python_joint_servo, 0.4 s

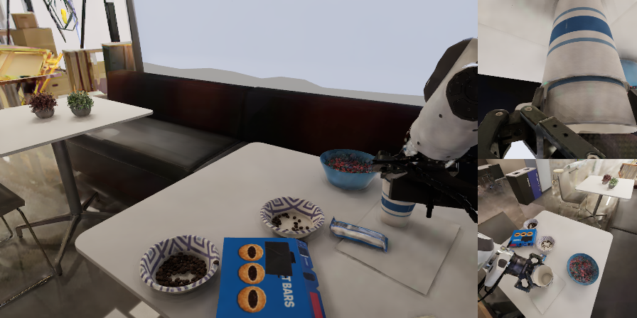R joints -18 9 2 -155 -108 141 158, 379 -204 123, 23 -68 -70, 95 31 0, 83. Camera 324 506 445, 53 -74 -41, -81 -58 -1
arm.servo_j([-0.317, 0.157, 0.041, -2.698, -1.881, 2.468, 2.756])
arm.gripper.move(0.083)

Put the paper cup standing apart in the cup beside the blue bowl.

arm.servo_j([-0.317, 0.161, 0.041, -2.698, -1.881, 2.469, 2.757])
arm.gripper.move(0.087)
